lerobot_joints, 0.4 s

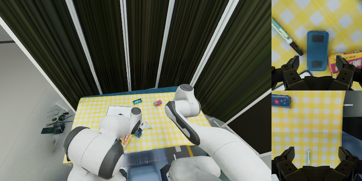R joints 0 -39 1 -152 -1 113 46, 337 -246 301, 0 -2 -100, -100 -1 0, 85. L joints -29 -2 -2 -156 1 154 55, 346 46 86, 0 1 -100, -75 66 0, 71. Camera -47 64 1071, 66 -4 -75, -8 -100 -2
{"right_j1.pos": 0.3, "right_j2.pos": -39.5, "right_j3.pos": 1.0, "right_j4.pos": -152.3, "right_j5.pos": -0.8, "right_j6.pos": 112.9, "right_j7.pos": 45.7, "right_grip.pos": 100, "left_j1.pos": -28.7, "left_j2.pos": -1.8, "left_j3.pos": -1.6, "left_j4.pos": -156.1, "left_j5.pos": 0.9, "left_j6.pos": 154.2, "left_j7.pos": 55.0, "left_grip.pos": 83}

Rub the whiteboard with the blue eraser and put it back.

{"right_j1.pos": 0.3, "right_j2.pos": -39.5, "right_j3.pos": 1.0, "right_j4.pos": -152.3, "right_j5.pos": -0.8, "right_j6.pos": 112.9, "right_j7.pos": 45.7, "right_grip.pos": 100, "left_j1.pos": -29.0, "left_j2.pos": -2.4, "left_j3.pos": -1.5, "left_j4.pos": -156.2, "left_j5.pos": -0.1, "left_j6.pos": 153.7, "left_j7.pos": 55.8, "left_grip.pos": 83}
